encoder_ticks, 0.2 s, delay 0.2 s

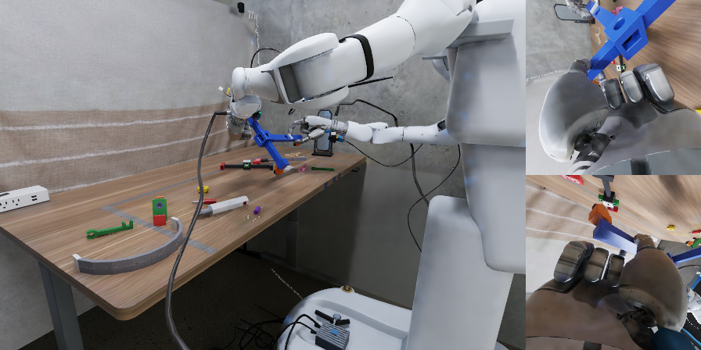R joints -82 -28 4 -118 -60 16 -12, 491 -156 159, 66 38 -65, -72 5 -69, 25, tips -48 -145 233, -46 -178 233, -20 -142 134, 1 -143 131, 21 -149 123. L joints 16 62 49 -112 -71 32 0, 565 33 237, -19 -96 -21, 69 2 -72, 16, tips -62 152 217, -63 179 218, -32 149 122, -11 151 120, 9 157 112. Camera -16 916 329, 50 -82 -27, -85 -52 0
1110,1727,2090,704,1364,2231,1913,25,-48,-145,233,-46,-178,233,-20,-142,134,1,-143,131,21,-149,123,2225,2749,2609,774,1241,2415,2050,16,-62,152,217,-63,179,218,-32,149,122,-11,151,120,9,157,112

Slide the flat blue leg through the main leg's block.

1111,1740,2071,688,1341,2209,1919,0,-48,-145,233,-46,-177,233,-20,-142,134,1,-143,131,21,-149,123,2224,2746,2610,774,1242,2416,2048,0,-62,152,217,-63,179,218,-32,149,122,-11,151,120,9,157,112
